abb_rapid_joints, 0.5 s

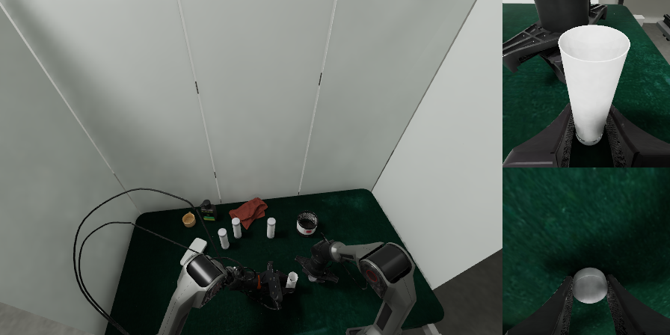R joints 24 105 -40 -2 31 63, 232 -207 14, -1 -1 -100, -61 -79 2, 34. L joints -47 129 -49 49 -55 -13, 200 -105 46, 3 -90 -43, -100 -4 1, 31. Camera -80 37 975, 70 -4 -71, -8 -100 -3
T_ROB_R: MoveAbsJ [24.2,105.2,-40.3,-1.8,31.2,62.7], vmax, fine, tool0;
T_ROB_R: g_MoveTo 33.8;
T_ROB_L: MoveAbsJ [-46.9,128.9,-49.3,48.9,-54.7,-12.8], vmax, fine, tool0;
T_ROB_L: g_MoveTo 31.1;

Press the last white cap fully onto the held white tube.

T_ROB_R: MoveAbsJ [24.6,100.2,-42.5,-1.1,38.3,64.2], vmax, fine, tool0;
T_ROB_R: g_MoveTo 0.0;
T_ROB_L: g_MoveTo 0.0;
